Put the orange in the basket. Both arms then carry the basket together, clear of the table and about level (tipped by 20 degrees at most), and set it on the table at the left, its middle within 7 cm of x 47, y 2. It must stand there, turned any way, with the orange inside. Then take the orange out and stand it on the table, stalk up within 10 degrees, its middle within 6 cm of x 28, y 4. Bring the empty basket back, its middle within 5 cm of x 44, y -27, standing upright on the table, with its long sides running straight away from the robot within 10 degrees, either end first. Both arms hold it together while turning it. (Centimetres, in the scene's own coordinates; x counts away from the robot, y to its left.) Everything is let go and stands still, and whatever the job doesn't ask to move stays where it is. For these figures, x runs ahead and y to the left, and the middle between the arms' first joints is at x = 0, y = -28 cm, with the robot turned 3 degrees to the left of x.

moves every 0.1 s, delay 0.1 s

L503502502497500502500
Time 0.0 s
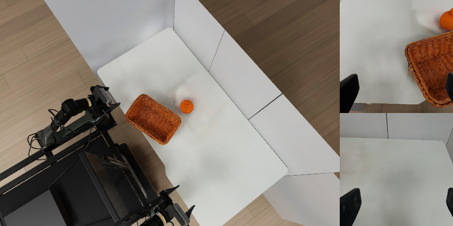C573 R517768238571543555562499421100 L427777360564562546559500419100

L505505504493499505500
L515505509486497511500
L524502514481496515500
L544496519481494516500
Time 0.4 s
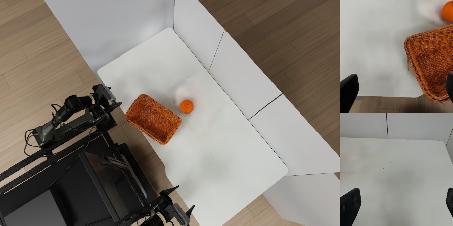C573 R517768238571543555562499421100 L429780361556572540560497420100

L560492523482493516500
L574493523487491514500
L580497520491492512500
L583505512494493508500
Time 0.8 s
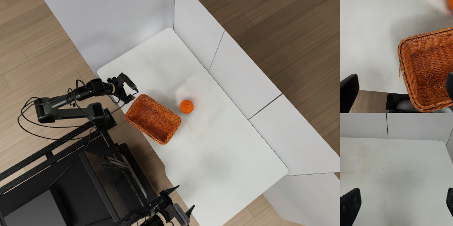C573 R517768238571543555562499421100 L447779368537589526567495426100

L583510508496493507500
L583518502497494505500
L582521497499495504500
L579526491500495502500
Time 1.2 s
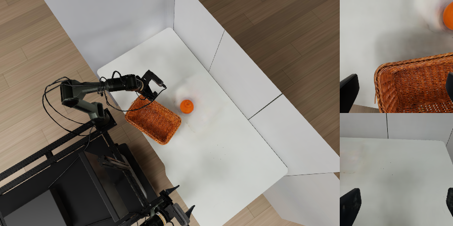C573 R517768238571543555562499421100 L474784370524594523572499430100

L577530487500496501500
L574535483501496500500
L572539479501496500500
L564540476501497499500
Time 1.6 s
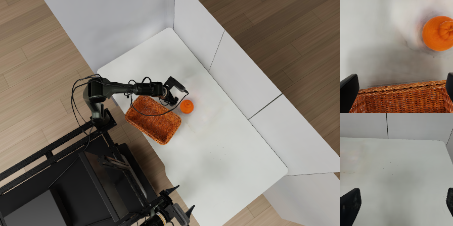C573 R517768238571543555562499421100 L499796366519595524575502433100

L558540475501497498500
L543530480501498498500
L531520485501498498500
L517509492
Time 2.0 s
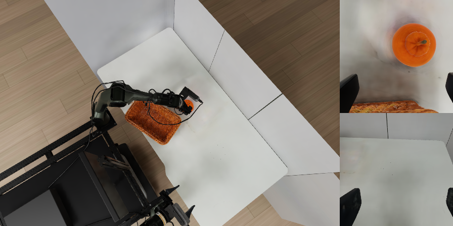C573 R517768238571543555562499421100 L516810359518595525576503435100

L510502497
L505499499
L504498499
L504498499
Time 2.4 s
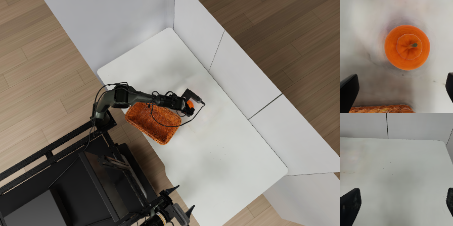C573 R517768238571543555562499421100 L518811358518595526577503436100

L504498499
L504499499
L504499499
L504499499
L504499499
L503499499
L503499499
L503499499
L503499498
L506505499
L509510500
L513523503500500498500
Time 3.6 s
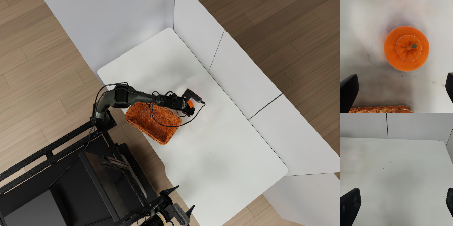C573 R517768238571543555562499421100 L519812358518595526577503436100

L517533505
L517539509
L515541513
L512535513
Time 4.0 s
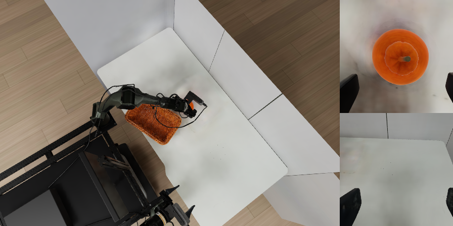C573 R517768238571543555562499421100 L523823359519595526576503436100

L511529512
L509519509
L508511506
L506504504
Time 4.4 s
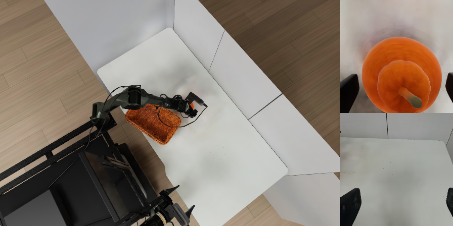C573 R517768238571543555562499421100 L525833362518595526577503436100

L505501503
L503499503500499498494
L503499503500499498494
L502499503500499499489
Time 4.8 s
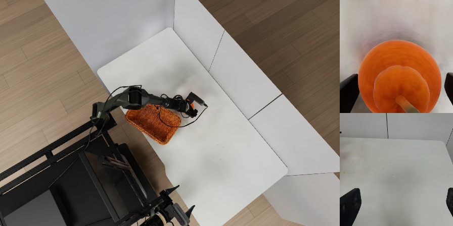C573 R517768238571543555562499421100 L526834362519595526577502436096

L501500503500499499489
L501500503500500499489
L501500501500500499489
L501500501500500499489
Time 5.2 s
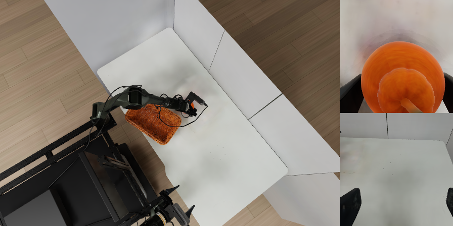C573 R517768238571543555562499421100 L526834363520595526577502436083

L501500501500500499489
L501500501500500500489
L501500501500500500489
L501499501500500500494
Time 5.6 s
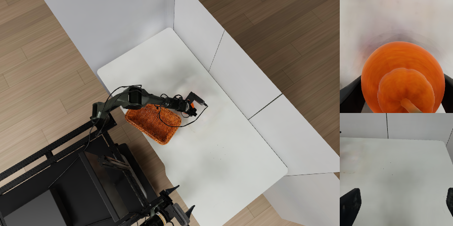C573 R517768238571543555562499421100 L526834363520595526577502436077

L501499501500500500494
L501499501500500499494
L501499501500500499504
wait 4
L501488501
L501477501
L500452501
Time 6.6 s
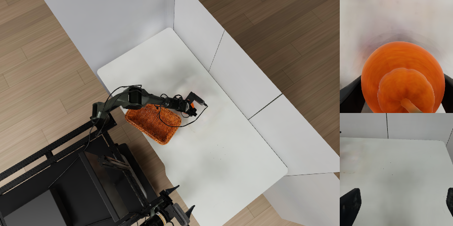C573 R517768238571543555562499421100 L526834363520594526576501436077

L500429501
L492417497
L483416492500501501500
L458442480
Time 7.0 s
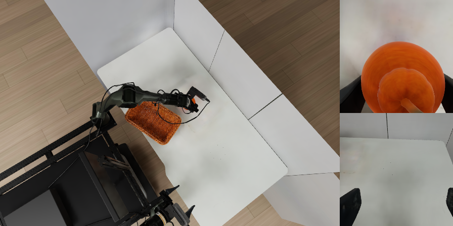C573 R517768238571543555562499421100 L526814364521594527577501436077

L439466471
L427486465
L426495465
L428496467
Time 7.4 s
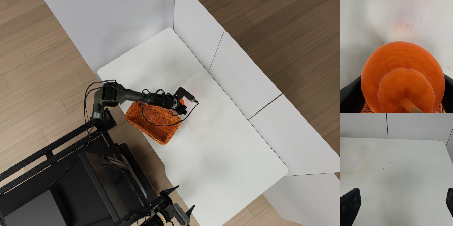C573 R517768238571543555562499421100 L505802355519595526576503435077

L429495467
L436502471500501498500
L441509473
L464516483
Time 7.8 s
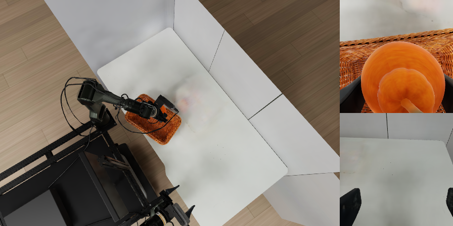C573 R517768238571543555562499421100 L481802345519595526576503434077

L484518491
L498511497
L502504498
L501501499
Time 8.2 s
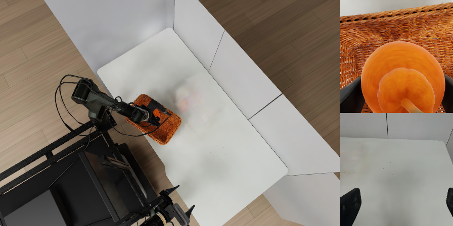C573 R517768238571543555562499421100 L475807342521594526576501435077

hold
hold
hold
hold
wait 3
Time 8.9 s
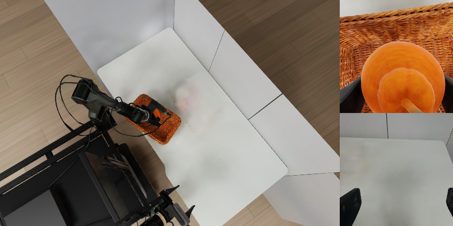C573 R517768238571543555562499421100 L475807342522594526575501434077

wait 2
L500506500
L500513499
L500528500
L500539499
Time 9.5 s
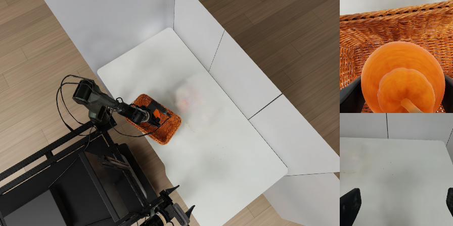C573 R517768238571543555562499421100 L474810342520594527576502435077

L501543499
L502542499
L502535500
L502529501
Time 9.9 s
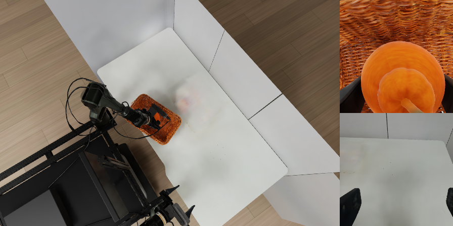C573 R517768238571543555562499421100 L474824341520594527575503434077

L501520501
L501514501
L500507502
L499504502
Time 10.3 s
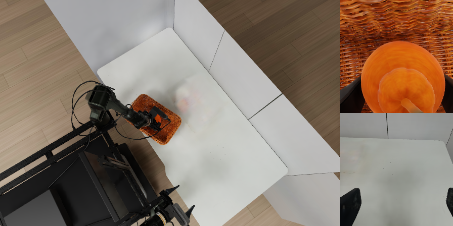C573 R517768238571543555562499421100 L475830341522594526575501433077

L498503502499499500524
L498502502499499501524
L497502502499499501513
L497502502
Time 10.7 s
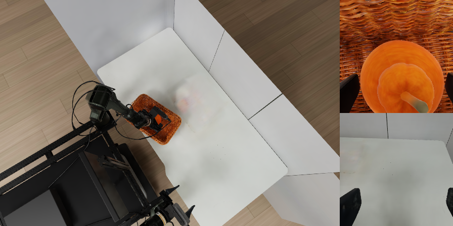C573 R517768238571543555562499421100 L476830341523594526575500433099

L497502502
L497502502
L497502502
L497502501
L497502500
L498501500
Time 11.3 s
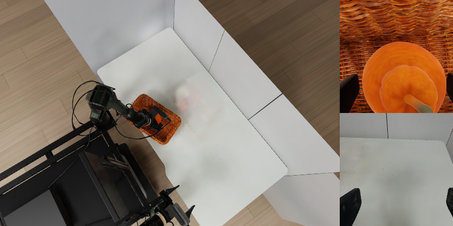C573 R517768238571543555562499421100 L475831341522594526575500434099

L498501500
L498501500
L498501500
L498501500
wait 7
R505502504500500504500 L499493499
R511503508500500508500 L499487498
R523508526498499515492 L497472497
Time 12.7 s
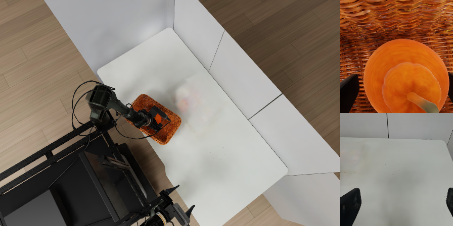C573 R518769239570545556562501422100 L475830341521594525575500434099

R532511541496498520492 L496459496
R530514557494496519491 L496450494
R523515566494495517494 L495448493
R510518571495494512492 L489452501499499499496
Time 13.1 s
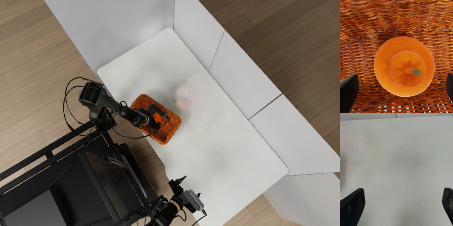C573 R525774252554564555564510424089 L473818340522594525575500434099

R501520573495495509494 L483456509497498499500
R490524571495493506493 L477471521494497498489
R482527569496491506500 L473484531492496498491
R472530565496490505494 L469495537491495498489
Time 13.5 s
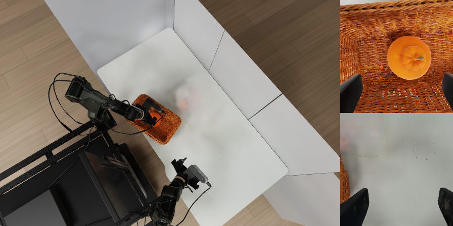C573 R524783275541574552568513428080 L468806343523595521577495437090

R465532561496489505500 L469500537490495497490
R458535555496489505495 L473501535490496495489
R454538549496489505500 L476502534491498494492
R453537541496490504495 L478506532493499495493
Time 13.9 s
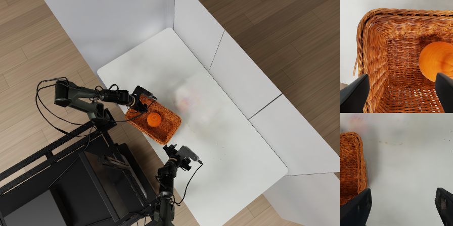C573 R512796294530581551576512436074 L456807357523597512582487444074

R453537535496490504500 L480508530495500496500
R464528525497493503500 L486507522498501497500
R474520517499494502500 L492504516500502497500
R487510510500497501500 L498501509
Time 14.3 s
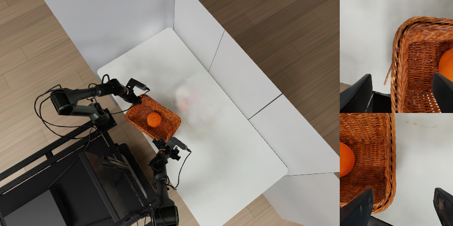C573 R498807303521585549581513443070 L449810366525597505583481447069

R494504507 L501499505
R498502505 L502499502
R499501504 L502499501
R499501504 L503499501
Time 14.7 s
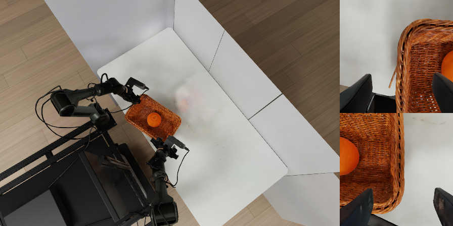C573 R496809304520585549582514444070 L448810367526596505582480446069

R499501504 L503498501
R499501504 L503498501
R499501504 L502498502
R499501503 L502498502
R499501503 L502498501
R499501503 L503498501
R499501503 L503498501
R499501504 L502498501
R499501503 L502498502
R499500502 L502498502
L503498501
L503498501
R499505505 L505503502
R499510509500499499500 L508508503
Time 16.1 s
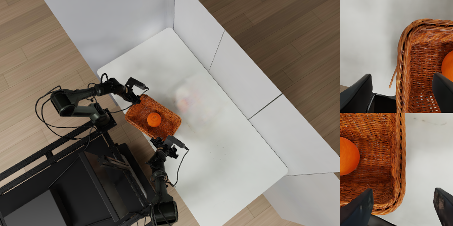C573 R496809305520585549582513445070 L448810367527596505582480446069

R500521516 L513519505
R501530521500498499500 L516528505500499498500
R504531521 L516529504
R506528519 L514527503
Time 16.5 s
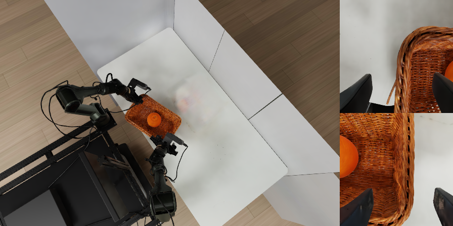C573 R495815309520585549583512446070 L450816368526596505582480447069

R507520514 L511519502
R506513510 L509513502
R505506506500501500495 L506506501501501499495
R504502503500501500495 L504502500501501499495
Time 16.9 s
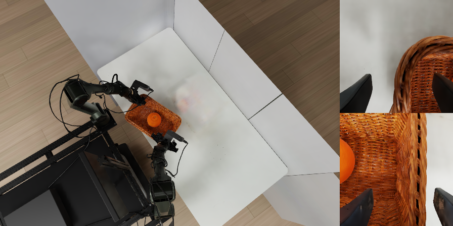C573 R495824314518585550584513448069 L454824369528596505583479447068

R505501501500501500492 L503501499501501500492
R504501500500501500492 L503501499501501500492
R504501499500501500492 L502500499500501500492
R504501499499501499492 L502500500500501500492
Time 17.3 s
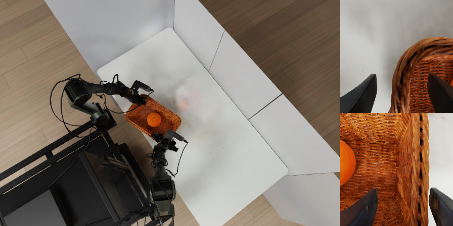C573 R495824315518585550584514448060 L454824369528596506582479447058

R504501499499501499492 L502500500501501500492
R504501499499501499492 L502500500501501500492
R504501499499501499492 L502500500500501500492
R504501499500501499492 L502500500500501500492
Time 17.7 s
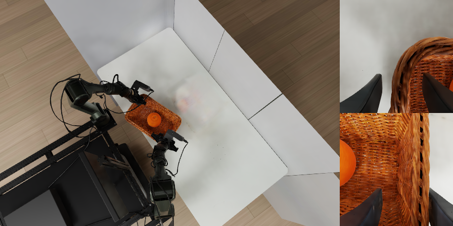C573 R495824315517585550584514448047 L454824369528596506582479447044

R505501499500501499492 L502500500501501500492
R505501499499501500492 L502500500500500500492
R504502498499501500492 L502500500500501500492
R503502498499501499492 L502500500501501500492
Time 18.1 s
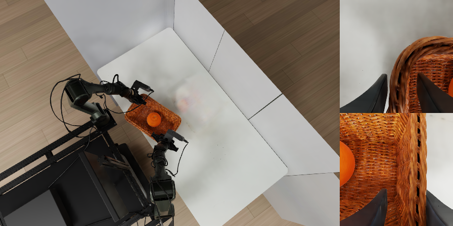C573 R496824315518585550584514448035 L454824369528596506582479447032

R503501499500501499492 L502500501501501500492
R503501499499501499492 L502500500500501500492
R503501499499500499492 L502499500500500499492
R501501500500499499492 L503499500500500499492
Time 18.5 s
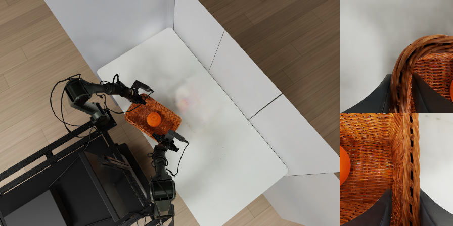C573 R497824315520585550583513445024 L454824369527596506582480446020

R500500500500499500492 L503499500500500499492
R498500501500499500492 L504499499500499499493
R497500501500497500493 L504499499499498499495
R497500501500497500495 L504499499499497499495
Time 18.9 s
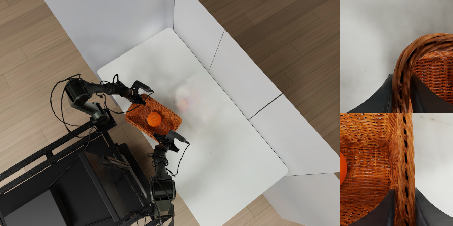C573 R498824314521585549581513443017 L454824369527596506580481444016

R496500501499495499495 L503499500499497499506
R495500501499495499506 L504499500499497499500
R495500501499495499500 L503499500499497499500
R495500501500495499500 L503499500499497499500
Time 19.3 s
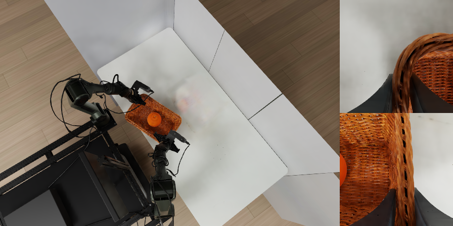C573 R499824314521585549580513442016 L454824369527596506580481444016

R495500501500495499500 L503499500499497499500
R495500501500495499500 L503499500499497499500
R495500500500495499500 L503499500499497499500
R495501500499495499500 L503499500499497499500
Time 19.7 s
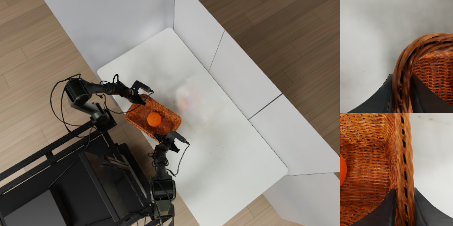C573 R499824314521585549580513442016 L454824369527596506580480444016

R495500501499495499500 L503499500
R495500501499494499500 L503499500
R495500501500495499500 L503499500
R494500501500495499500 L503499500
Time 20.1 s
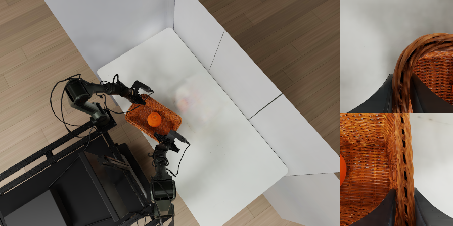C573 R499824314521585549580513442016 L454824369527596506581480444016

R494500501500495499500 L503499501
R494500501500495499500 L502499501
R494500500500495499500 L503499501
R497496500500497500500 L501495500500499500500
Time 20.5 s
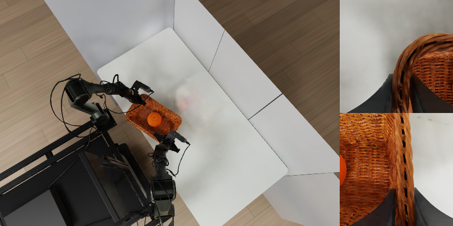C573 R499824314521585549580513442016 L454824369527596506581480444016

R499491500500500500500 L500491500
R500479502 L501479502500500500500
R501467505 L503468505
R512464525 L515466525
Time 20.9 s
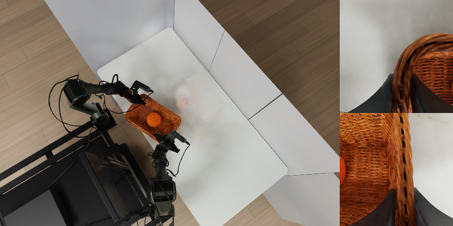C573 R499822314520586548580513442016 L453822368526596504581480445016

R523468543 L526470543
R530477556 L533480555
R532488559 L534489559
R531493560 L534495560
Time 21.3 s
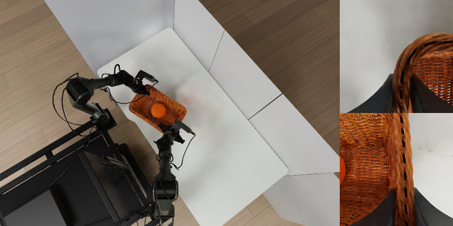C573 R507814327522585548580513441016 L462814382527596506581481444016

R532495559 L534496560
R532494559 L535495560
R532494559 L535494560
R531495559500499500500 L534495560
